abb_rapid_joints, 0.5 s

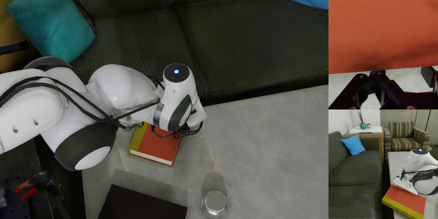R joints 14 98 11 -51 -31 160 78, 651 269 24, 19 7 -98, 63 76 18, 58. Camera 315 -312 1093, 21 52 -83, 92 -38 0
MoveAbsJ [13.7,98.2,11.0,-51.3,-31.5,160.5,78.4], vmax, fine, tool0;
g_MoveTo 58.0;

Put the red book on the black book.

MoveAbsJ [13.7,98.5,11.0,-51.2,-31.5,160.5,78.3], vmax, fine, tool0;
g_MoveTo 58.1;
